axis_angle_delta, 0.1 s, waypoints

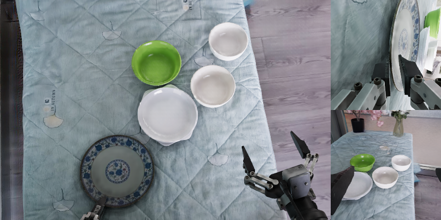R 423 -197 263, 95 17 -25, 18 -98 2, 100. L 383 154 20, 79 -42 -45, 41 -21 89, 12. Camera 153 34 1208, 35 -4 -94, -12 -99 0

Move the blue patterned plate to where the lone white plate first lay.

left position: 0.1 -0.2 0.1; rotation: -0.70 0.70 -0.17 0.2; gripper: 1.6
